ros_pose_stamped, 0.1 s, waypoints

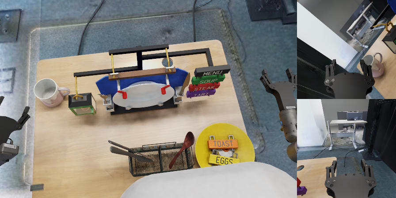R 403 -417 203, 99 -10 -11, -10 -99 0, 72. L 400 415 209, 92 -39 5, -22 -61 -76, 71. Camera 96 43 912, 36 -5 -93, -13 -99 0
right_pose: {position: {x: 0.4028, y: -0.4172, z: 0.2028}, orientation: {x: 0.745, y: -0.038, z: 0.665, w: 0.036}}
right_gripper: {position: 0.0715}
left_pose: {position: {x: 0.4004, y: 0.4146, z: 0.2087}, orientation: {x: -0.557, y: 0.408, z: -0.704, w: 0.167}}
left_gripper: {position: 0.0711}

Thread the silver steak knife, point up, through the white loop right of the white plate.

right_pose: {position: {x: 0.4033, y: -0.4170, z: 0.2027}, orientation: {x: 0.745, y: -0.038, z: 0.665, w: 0.035}}
right_gripper: {position: 0.0724}
left_pose: {position: {x: 0.4014, y: 0.4226, z: 0.2047}, orientation: {x: -0.574, y: 0.392, z: -0.700, w: 0.167}}
left_gripper: {position: 0.0720}
